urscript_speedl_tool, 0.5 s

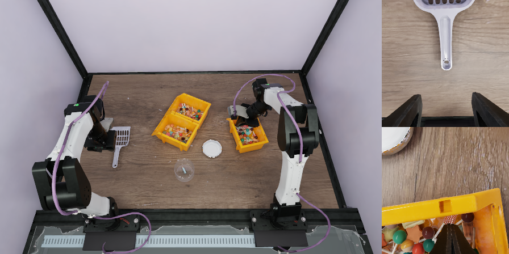R 199 911 563, -45 89 -2, -9 -2 100, 0. L -330 831 405, 0 100 -2, 100 0 1, 45. Camera 965, -1 86 52, 100 1 0

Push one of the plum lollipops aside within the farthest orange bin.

speedl(in_tool([0.000, -0.001, 0.027, 0.00, 0.00, 0.00]), a=5) # right
rq_move(255) # right
speedl(in_tool([0.000, 0.000, 0.000, 0.00, 0.00, 0.00]), a=5) # left
rq_move(124) # left
